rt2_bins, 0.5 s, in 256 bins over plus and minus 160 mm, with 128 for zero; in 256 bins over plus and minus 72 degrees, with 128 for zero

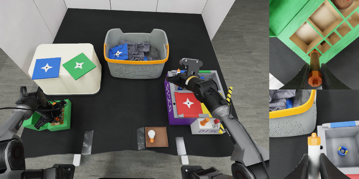R 409 -221 261, 71 11 -70, 1 -99 -14, 15. L 250 360 105, -1 1 -100, 81 -59 -1, 15. Camera -4 -7 857, 50 -2 -87, 1 -100 2

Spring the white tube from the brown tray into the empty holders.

0 173 41 88 112 139 124 255 127 128 128 128 129 128 255
